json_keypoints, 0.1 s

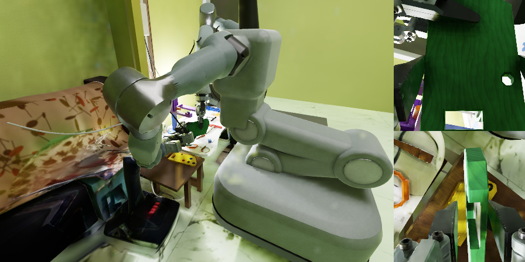R 170 69 159, -13 28 -95, -63 72 29, 25. L 192 100 150, -6 -99 -9, -33 10 -94, 74. Camera -223 800 567, 44 -77 -46, -87 -49 -1
{"right": {"points": [185.7, 35.9, 272.9, 184.5, 52.6, 152.0, 156.2, 85.3, 165.2]}, "left": {"points": [199.2, 219.0, 160.4, 176.5, 104.6, 105.6, 207.1, 94.8, 193.8]}}

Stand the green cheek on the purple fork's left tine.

{"right": {"points": [184.8, 37.2, 267.5, 183.5, 53.9, 146.6, 155.7, 85.9, 159.5]}, "left": {"points": [199.4, 219.0, 160.3, 183.4, 102.4, 124.9, 200.6, 96.9, 174.4]}}
